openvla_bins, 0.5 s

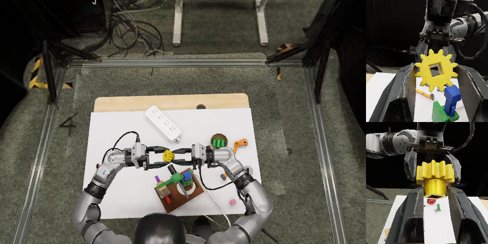R -33 118 875, -100 2 1, -1 -94 35, 24. L -55 115 865, 100 -8 2, 8 89 -44, 40. Camera 1196, -1 -38 -92

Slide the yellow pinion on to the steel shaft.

130 128 111 105 128 137 0 97 134 142 130 121 135 182
